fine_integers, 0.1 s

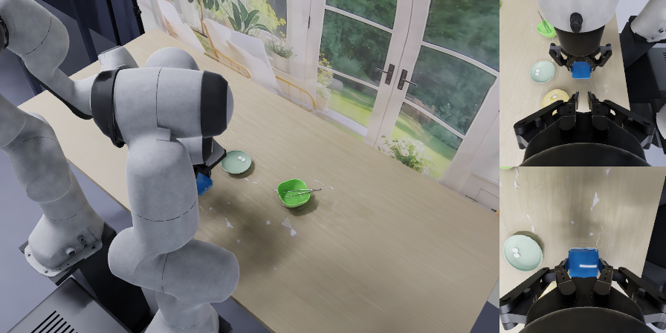R 324 44 65, 0 -1 -100, -100 1 0, 59. L 317 150 132, 0 -50 -87, -100 -1 1, 20. Camera -221 -588 1122, 50 40 -77, 62 -78 0
32365,4352,6458,22061,-22256,68,5942,31693,15034,13166,19364,-19129,5105,1973

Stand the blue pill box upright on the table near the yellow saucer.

32222,5284,4121,22171,-22311,45,1916,31787,14457,11694,19371,-19249,5170,1991
